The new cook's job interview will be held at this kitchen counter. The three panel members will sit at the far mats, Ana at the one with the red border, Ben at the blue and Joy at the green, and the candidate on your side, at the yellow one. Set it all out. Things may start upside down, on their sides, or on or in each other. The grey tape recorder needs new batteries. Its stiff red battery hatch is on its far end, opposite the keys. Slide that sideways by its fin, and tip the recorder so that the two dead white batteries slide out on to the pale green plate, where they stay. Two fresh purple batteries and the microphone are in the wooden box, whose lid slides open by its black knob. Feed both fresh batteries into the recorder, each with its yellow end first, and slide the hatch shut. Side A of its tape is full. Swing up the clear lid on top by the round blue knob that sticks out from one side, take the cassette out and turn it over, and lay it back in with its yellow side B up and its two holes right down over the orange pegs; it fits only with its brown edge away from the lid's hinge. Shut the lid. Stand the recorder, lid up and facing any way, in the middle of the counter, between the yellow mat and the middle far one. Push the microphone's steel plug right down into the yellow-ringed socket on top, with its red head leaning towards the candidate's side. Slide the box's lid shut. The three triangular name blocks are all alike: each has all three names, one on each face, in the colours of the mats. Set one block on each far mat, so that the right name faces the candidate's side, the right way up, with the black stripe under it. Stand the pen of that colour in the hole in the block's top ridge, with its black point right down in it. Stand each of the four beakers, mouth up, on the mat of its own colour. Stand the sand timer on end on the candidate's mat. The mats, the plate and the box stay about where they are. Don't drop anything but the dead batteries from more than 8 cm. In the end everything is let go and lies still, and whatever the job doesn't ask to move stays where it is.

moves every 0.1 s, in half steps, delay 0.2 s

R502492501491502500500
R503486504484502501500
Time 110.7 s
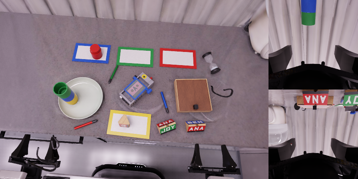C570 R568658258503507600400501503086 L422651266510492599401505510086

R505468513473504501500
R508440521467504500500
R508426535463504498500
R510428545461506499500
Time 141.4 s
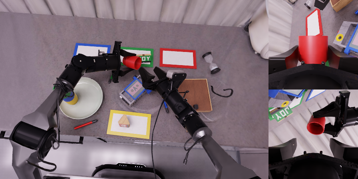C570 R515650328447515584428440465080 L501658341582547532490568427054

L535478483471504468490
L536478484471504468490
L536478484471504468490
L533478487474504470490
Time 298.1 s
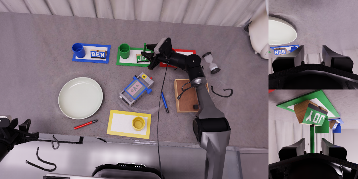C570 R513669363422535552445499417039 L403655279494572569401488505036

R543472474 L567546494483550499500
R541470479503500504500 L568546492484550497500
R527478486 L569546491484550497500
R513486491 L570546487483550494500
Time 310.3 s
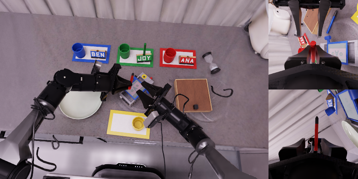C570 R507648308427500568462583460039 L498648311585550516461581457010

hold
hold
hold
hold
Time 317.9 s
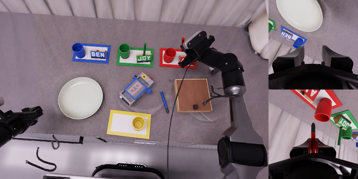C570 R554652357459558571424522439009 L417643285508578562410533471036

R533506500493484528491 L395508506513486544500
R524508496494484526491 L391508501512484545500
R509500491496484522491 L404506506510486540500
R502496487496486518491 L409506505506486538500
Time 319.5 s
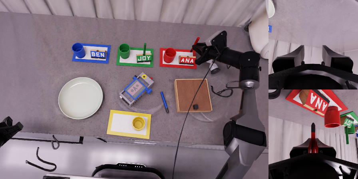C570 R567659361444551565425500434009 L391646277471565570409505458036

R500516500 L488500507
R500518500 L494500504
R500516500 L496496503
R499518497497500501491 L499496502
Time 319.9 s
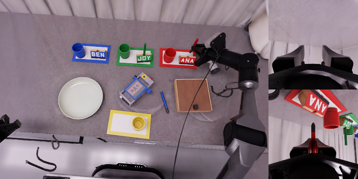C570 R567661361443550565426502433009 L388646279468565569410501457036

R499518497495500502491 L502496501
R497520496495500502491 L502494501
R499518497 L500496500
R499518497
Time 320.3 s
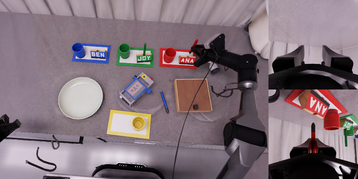C570 R567662361443550565425502433009 L387646279468565569410501457036

R499514497
R499514497
R499516497
R499516497
R499512497
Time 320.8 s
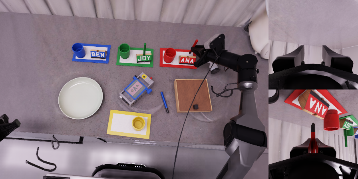C570 R567662361443550565425501433009 L387646279467565569410501457036

R498508499
R500506500
hold
hold
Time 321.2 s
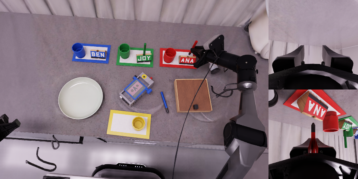C570 R567664361443550564425500433009 L387646279467565569410501457036

R500506500
R501508503
R503512504
R504512502
R504510502
R504508502
R502510501
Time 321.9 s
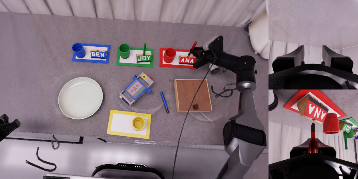C570 R567666361442551564425500433009 L387646279467565569410501457036

R500510500
R500510500
R500510500
R500512500
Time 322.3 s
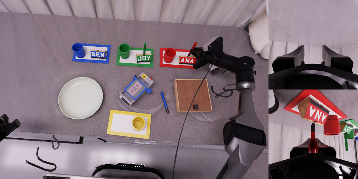C570 R567667361443550565425500434009 L387646279467565569410501457036

R500514500
R500518500
R500524500
R498524499
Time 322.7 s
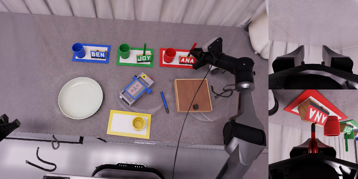C570 R567668361442550565425500434009 L387646279467565569410501457036

R499526497
R497522496
R496512498
R495504497
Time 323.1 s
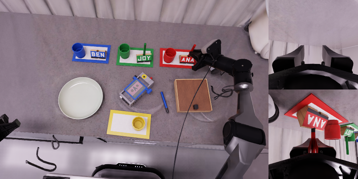C570 R568672361443550565425500434009 L387646279467565569410501457036

R495502497
R495502497
R495502497
R495502496
R495502497
R496502498
hold
R498502499500498500531
R498502499500498500531
R498502499498498499523
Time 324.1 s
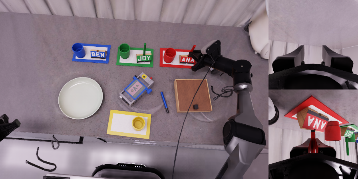C570 R568672361443550565425500434013 L387646279467565569410501457036

hold
R498496499
R498494499
R496494498
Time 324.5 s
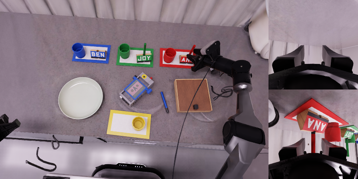C570 R568673361443551565425500434039 L387646279467565569410501457036

R499492493
R502488490
R506486483499498502500
R511482477
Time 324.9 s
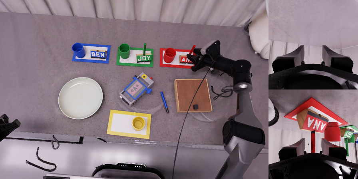C570 R568673361443551564425500433039 L387646279467565569410501457036

R523474466
R531468462
R542476467497508496500
R548488474493518492500
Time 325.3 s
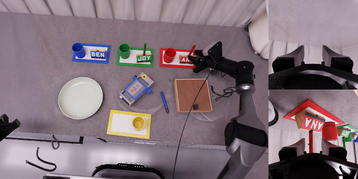C570 R569671358442551563426498433039 L387646279467565569410501457036

R525506461481528489500
R502518448473536487500
R476514438474534485500
R456508435477526487500
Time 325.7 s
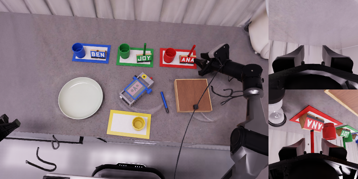C570 R574670352449557564420497440039 L387646279467565569410501457036

R449506434481522489500
R471506458489516490500
R474510457489516490500
R472516451490516489500
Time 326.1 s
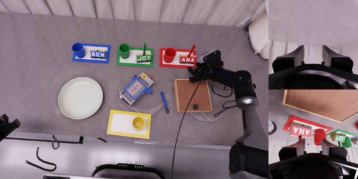C570 R565669340460568561413494450039 L387646279467565569410501457036

R464518441488520488500
R476516462492514489500
R478516463492514489500
R477520456492514489500
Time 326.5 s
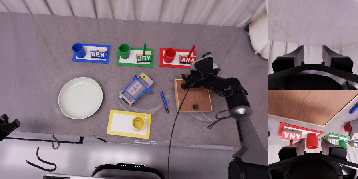C570 R558669331466574558410493457039 L387646279467565569410501457036

R471524444490518489500
R481522465496512489500
R482522467497512488500
R480526462497512488500
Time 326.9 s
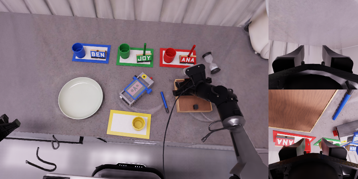C570 R550670321470578555408491463039 L387646279467565569410501457036

R472528451495516487500
R468532447497514488500
R474534452500512487500
R480532462502508487500
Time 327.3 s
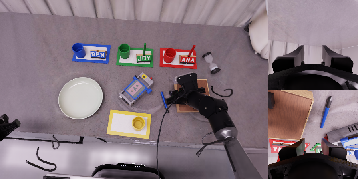C570 R544672311475582551405491469039 L387646279467565569410501457036

R489526481503506488500
R498528490506502487500
R504532497506500487500
R505534498506500487500
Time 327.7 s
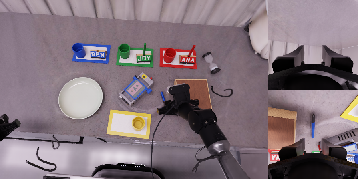C570 R538674302480585548403491475039 L387646279467565569410501457036

R505530503506498487500
R505526504506498487500
R506524507508496488500
R507520514508496488500
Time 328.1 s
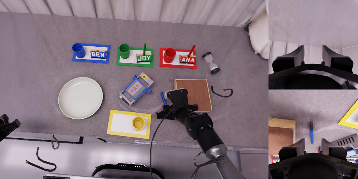C570 R538677298483587547403493478039 L387646279467565569410501457036

R508522515508494488500
R508524515508494488500
R509528513506494487500
R508524517508494488500
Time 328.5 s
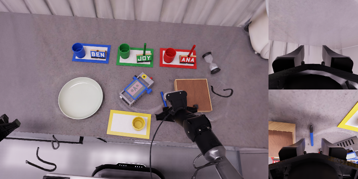C570 R538679296484587546402494479039 L387646279467565569410501457036

R507520519508494488500
R506518520507494490500
R506518520509492491500
R506518520509492491500
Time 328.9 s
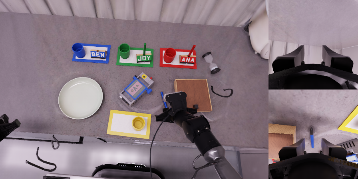C570 R538680295486588546402494480039 L387646279467565569410501457036

R506518520507492490500
R505516518507492490500
R505514513503494493500
R503508508503496495500
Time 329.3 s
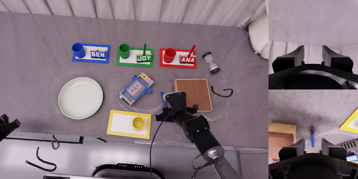C570 R539680297486587547402496479039 L387646279467565569410501457036

R500504504
hold
hold
hold
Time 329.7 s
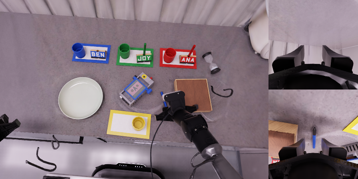C570 R539682298488587548403500476039 L387646279467565569410501457036

hold
R498506508503502504500
R496514518
R494522522504502502496
R492528521
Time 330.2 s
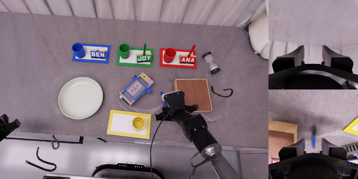C570 R539682299488586549403500476039 L387646279467565569410501457036

R495528515499502502494
R499528511
R499518506
R498508504
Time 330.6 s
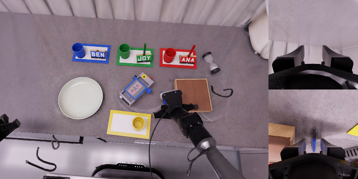C570 R538687302488586549403500477033 L387646279467565569410501457036

hold
hold
hold
hold
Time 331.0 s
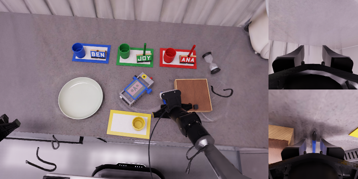C570 R538689302488586549403500476032 L387646279467565569410501457036

R501500498498500499467
R501500498498500499467
R501500498498500499482
R502500496498500499491
R502500496498500499491
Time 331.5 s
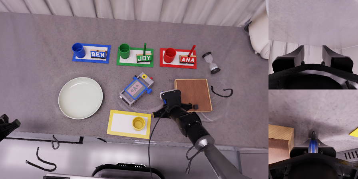C570 R538689303488586549403500476009 L387646279467565569410501457036

R502500496498500499491
R502488492496500500491
R503474488492500498491
R501462494496500498491
R501454503504500502491
R498458510508500502491
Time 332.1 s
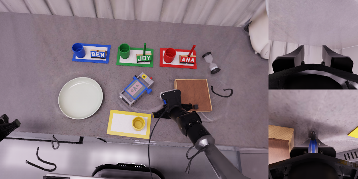C570 R538688301488588546403500476009 L387646279467565569410501457036

R497464512510500502491
R499472511508500502491
R498476510507500503491
R498476510507500503491
